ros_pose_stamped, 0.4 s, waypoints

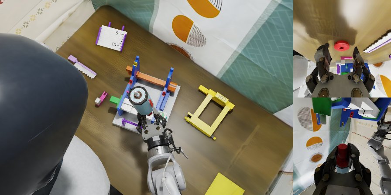R 352 -46 195, 67 72 -17, -74 65 -19, 26. L 289 277 23, 5 -26 -97, 98 17 1, 69. Camera 113 -203 1105, 28 19 -94, 55 -83 0
right_pose: {position: {x: 0.3517, y: -0.0457, z: 0.1947}, orientation: {x: -0.372, y: 0.667, z: 0.197, w: 0.615}}
right_gripper: {position: 0.0259}
left_pose: {position: {x: 0.2895, y: 0.2775, z: 0.0233}, orientation: {x: 0.637, y: 0.759, z: -0.083, w: 0.103}}
left_gripper: {position: 0.0686}

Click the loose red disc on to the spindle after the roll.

right_gripper: {position: 0.0000}
left_pose: {position: {x: 0.2898, y: 0.2759, z: 0.0144}, orientation: {x: 0.635, y: 0.762, z: -0.079, w: 0.101}}
left_gripper: {position: 0.0287}
